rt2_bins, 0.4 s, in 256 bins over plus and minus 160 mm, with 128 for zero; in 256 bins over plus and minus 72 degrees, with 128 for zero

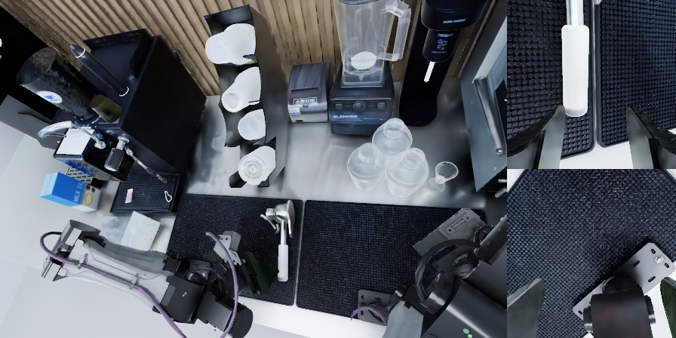R 94 -370 237, 44 -34 -83, -69 -71 -8, 87. L 40 8 108, 68 -36 -63, 0 -87 49, 47. Camera 7 -201 810, 38 36 -85, 18 -93 -32

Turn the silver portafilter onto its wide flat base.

0 128 128 128 128 128 128 0 128 127 128 128 128 128 120
